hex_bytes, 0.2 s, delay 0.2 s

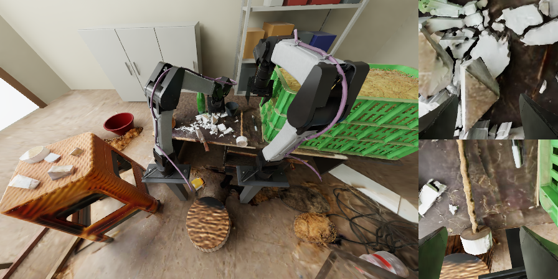R 224 338 527, 13 91 39, 95 -1 -30, 63. L 30 475 623, -2 79 62, 100 -1 5, 52. Camera 547, -2 76 65, 100 3 0

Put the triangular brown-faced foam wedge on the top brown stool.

8008008008008008004657CB8098427FD7F87FD639
